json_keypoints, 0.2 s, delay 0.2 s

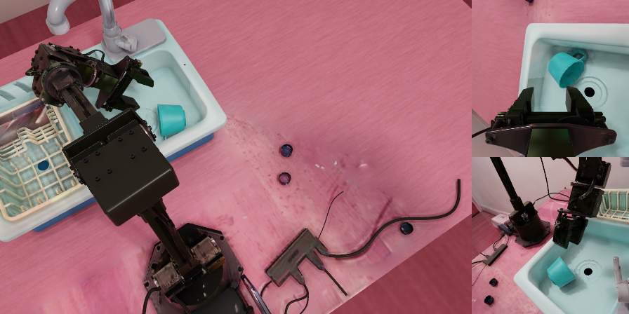R 291 -74 135, -13 -59 -79, -14 80 -58, 40. Camera -123 2 723, 35 -23 -91, -55 -84 0
{"arm": {"points": [306.4, -2.9, 230.6, 294.7, -98.3, 152.8, 286.5, -50.0, 118.0]}}

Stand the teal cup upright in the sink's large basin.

{"arm": {"points": [295.3, 27.3, 187.7, 300.5, -84.8, 136.5, 283.9, -51.7, 93.7]}}
